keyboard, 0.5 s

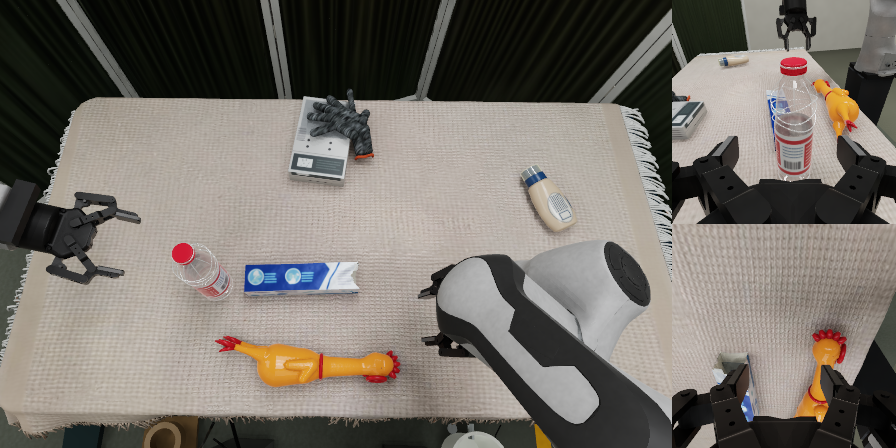R 159 699 113, -41 91 1, 2 2 -100, 62. L -340 662 225, 93 35 -12, -13 3 -99, 85. Camera 844, 1 93 37, 100 -1 0

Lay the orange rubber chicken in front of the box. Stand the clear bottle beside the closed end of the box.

R> s1 x1 L> f1
